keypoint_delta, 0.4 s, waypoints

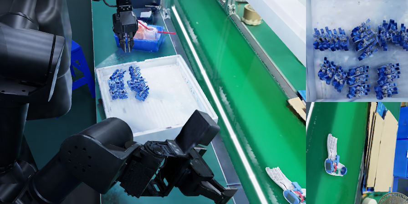R 141 574 410, 77 54 35, 42 -1 -91, 107. L -99 625 989, 0 100 0, -98 0 -20, 9. Camera 780, -1 67 74, 100 1 0

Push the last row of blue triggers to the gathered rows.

L501462498428500486572501513
